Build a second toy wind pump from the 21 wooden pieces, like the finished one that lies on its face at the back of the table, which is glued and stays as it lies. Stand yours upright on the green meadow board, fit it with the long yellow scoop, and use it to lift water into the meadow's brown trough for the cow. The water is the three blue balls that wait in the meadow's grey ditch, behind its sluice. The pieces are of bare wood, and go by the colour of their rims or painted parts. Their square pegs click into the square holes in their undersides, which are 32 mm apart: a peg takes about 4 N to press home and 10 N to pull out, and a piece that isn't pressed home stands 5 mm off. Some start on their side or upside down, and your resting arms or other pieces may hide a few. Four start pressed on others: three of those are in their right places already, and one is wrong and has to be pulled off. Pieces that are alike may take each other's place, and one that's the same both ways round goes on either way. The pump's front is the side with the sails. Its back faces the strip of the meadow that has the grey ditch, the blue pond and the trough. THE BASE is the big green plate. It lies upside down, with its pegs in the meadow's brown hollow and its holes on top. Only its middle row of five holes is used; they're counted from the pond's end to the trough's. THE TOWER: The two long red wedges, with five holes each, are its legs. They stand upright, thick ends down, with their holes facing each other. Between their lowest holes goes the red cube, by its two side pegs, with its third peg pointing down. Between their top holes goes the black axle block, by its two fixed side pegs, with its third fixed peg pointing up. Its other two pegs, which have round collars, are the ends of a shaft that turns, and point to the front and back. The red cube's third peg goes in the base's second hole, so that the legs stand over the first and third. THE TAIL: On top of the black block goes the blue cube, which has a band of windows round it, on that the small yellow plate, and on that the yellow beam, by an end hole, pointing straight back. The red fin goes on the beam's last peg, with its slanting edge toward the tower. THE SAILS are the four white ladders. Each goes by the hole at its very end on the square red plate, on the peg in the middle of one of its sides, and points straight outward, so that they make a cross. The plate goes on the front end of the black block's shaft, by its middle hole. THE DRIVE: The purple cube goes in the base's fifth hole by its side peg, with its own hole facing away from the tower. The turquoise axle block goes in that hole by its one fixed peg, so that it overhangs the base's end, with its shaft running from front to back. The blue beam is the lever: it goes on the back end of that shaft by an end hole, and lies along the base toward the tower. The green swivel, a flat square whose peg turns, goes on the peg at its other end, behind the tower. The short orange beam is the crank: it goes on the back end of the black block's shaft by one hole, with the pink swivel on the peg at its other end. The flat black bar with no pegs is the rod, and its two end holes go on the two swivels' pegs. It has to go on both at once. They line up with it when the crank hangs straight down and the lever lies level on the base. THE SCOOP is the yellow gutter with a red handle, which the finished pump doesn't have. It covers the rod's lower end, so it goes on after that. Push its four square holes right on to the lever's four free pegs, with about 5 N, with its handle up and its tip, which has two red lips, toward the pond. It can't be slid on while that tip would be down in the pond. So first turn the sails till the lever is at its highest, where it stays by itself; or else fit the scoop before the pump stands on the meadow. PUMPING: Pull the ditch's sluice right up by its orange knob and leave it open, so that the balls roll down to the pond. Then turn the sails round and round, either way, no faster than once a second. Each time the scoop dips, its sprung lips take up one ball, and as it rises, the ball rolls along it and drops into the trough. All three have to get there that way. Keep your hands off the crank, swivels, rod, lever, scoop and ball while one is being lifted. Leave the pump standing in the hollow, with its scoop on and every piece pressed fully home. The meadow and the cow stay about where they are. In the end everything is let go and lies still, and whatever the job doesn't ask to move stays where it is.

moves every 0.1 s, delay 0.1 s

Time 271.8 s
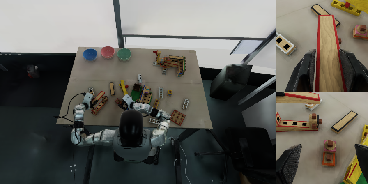C562 R471755370425542551557501582074e546737331 L428752371541557571587499451031e417730295

R479495502502497500500 L502508498
R484496503502497500500 L501509498
R486496501502497500500 L499508498500500499490
R487494501502498501500 L500507498
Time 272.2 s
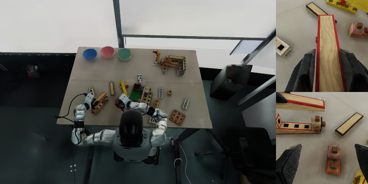C562 R465756371424543549555501584074e542737333 L430754370543557570586498448031e417731294

R487493500502498501500 L499506499500501500490
R488493500502498501500 L499506498
R488493500502497501500 L499506498
R489493500502497501500 L499505499
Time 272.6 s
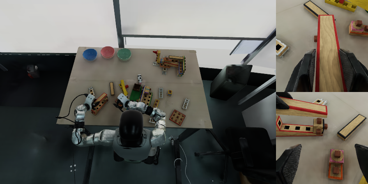C562 R462756371424544548554501584074e539736333 L430756370544557569585499447031e418731294

R491492500502498501500 L499503499
R494492499 L498502499
R495492498 L498501500
R495492498 L498501500
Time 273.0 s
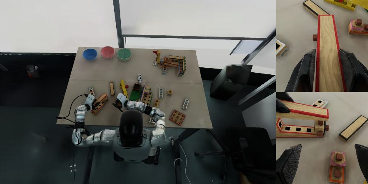C562 R461756372424544548554501584074e538736334 L431757370545557569585498447031e418732294

R495492498502498501500 L498501500
R495492498502498501500 L498501500
R497494498 L498501500
R498496499
R499497500
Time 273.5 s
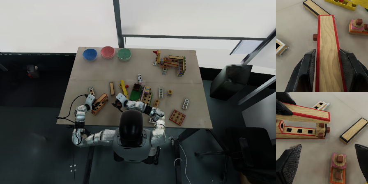C562 R460754371423543547552500585074e538736334 L430757370544557569585498447031e418732294

hold
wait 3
L500503499499501501490
L500506498
L500507498
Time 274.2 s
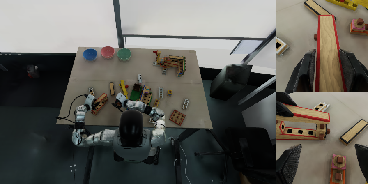C562 R460754371423542547552500585074e537735334 L430757370544557569585499447031e418732294

L501506498
L501506499
L501505499
L501505499
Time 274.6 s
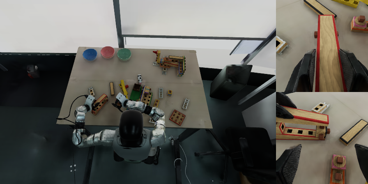C562 R460754371423542547552500585074e537735334 L430759369544558569585499447031e418733293

L501503499
L501503499
L501503499
L501504499
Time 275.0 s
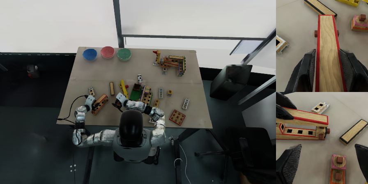C562 R460754371423542547552500585074e537735334 L429760369544558569585499447031e418733293

L501504498
L501504498
L501505497
L501506497
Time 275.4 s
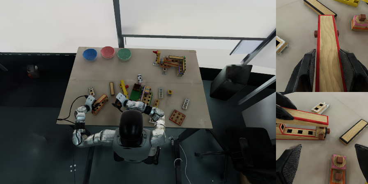C562 R460754371423542547552500585074e537735334 L430760369544557569584500447031e418733293

L500507497
L500509497
L500500500500500500490
hold
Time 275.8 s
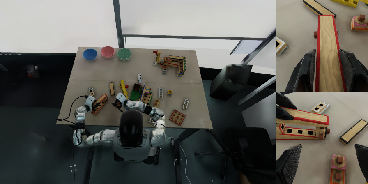C562 R460754371423542547552500585074e537735334 L430759369545556570584500446031e418733293

hold
hold
hold
hold
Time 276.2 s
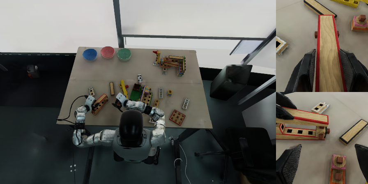C562 R460754371423542547552500585074e537735334 L429759369544556570584500446031e418733293

L501499500
L501497500
L502498499498501500490
L503500499498501500490
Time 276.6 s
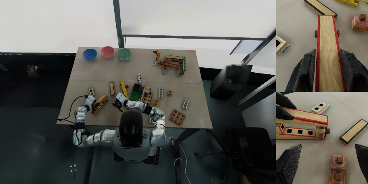C562 R460754371423542547552500585074e537735334 L429760369543558569585500447031e418733293

L504499500
L504499501
L503499501
L502498501
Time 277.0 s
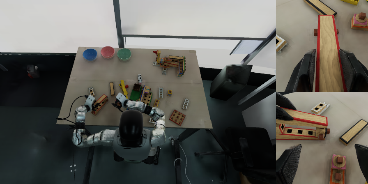C562 R460754371423542547552500585074e537735334 L430760369544559568585499447031e418733293

L502498501
L502498501
L502498501
hold
hold
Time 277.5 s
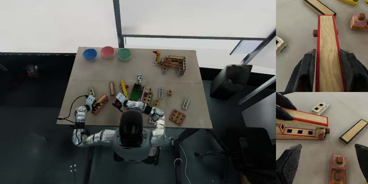C562 R460754371423542547552500585074e537735334 L430759369544558568584499446031e418733293

hold
L501500500
L502500500
L501501500
L500502499
L500503499
L499503499
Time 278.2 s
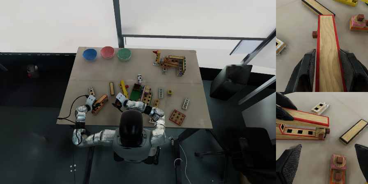C562 R460754371423542547552500585074e537735334 L431759369544558568584500446031e418733293

L499504498
L499504498
L498505498
L498504498
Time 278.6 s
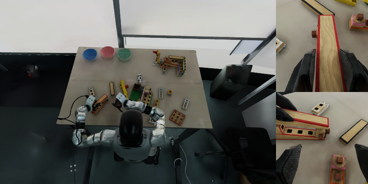C562 R460754371423542547552500585074e537735334 L431760369545558568584500445031e418733293

L498505498
L497505498
L497507498
L497508497
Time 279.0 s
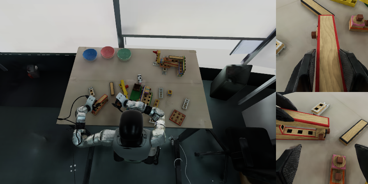C562 R460754371423542547552500585074e537735334 L431760369545557569584500445031e418733293

L497508497
L500500500500500500490
hold
hold
